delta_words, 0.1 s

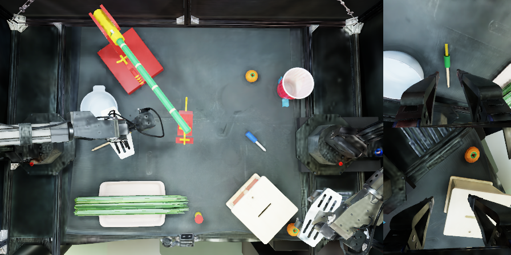R 351 847 -186, 10 99 -8, -54 -1 -84, 58. L -214 934 33, -11 99 -4, 40 1 -92, 30. Camera 1005, 2 100 6, 100 -2 0

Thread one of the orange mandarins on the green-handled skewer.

R down 6 near 41 tipaway 1 ccw 1 tipleft 3 open 1 L left 2 down 4 tipaway 0 close 2
